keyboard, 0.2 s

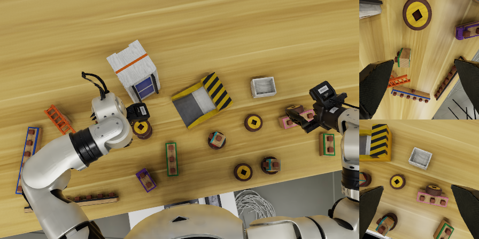R 297 699 179, -29 82 49, 86 0 51, 80. L -143 727 122, -5 100 -6, 37 -4 -93, 71. Camera 894, 0 98 20, 100 0 0

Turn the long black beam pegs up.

L> a18 r15 s13 k2 q8 j2
